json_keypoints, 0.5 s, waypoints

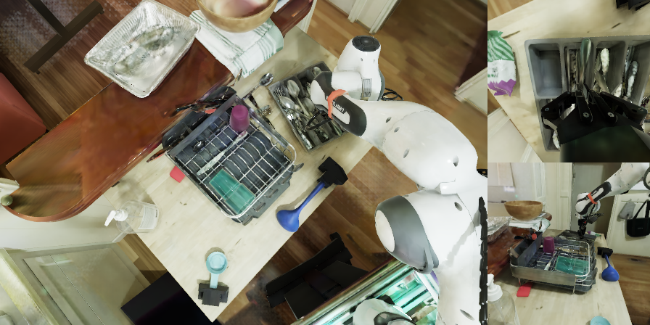R 665 -268 41, -8 2 -100, 7 100 1, 11. Camera 442 217 915, 23 -13 -97, -49 -87 0
{"arm": {"points": [674.7, -269.8, 160.9, 664.3, -282.8, 41.1, 666.5, -252.4, 41.5]}}

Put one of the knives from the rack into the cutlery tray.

{"arm": {"points": [688.8, -276.3, 157.3, 688.0, -286.0, 37.3, 688.5, -265.7, 37.4]}}
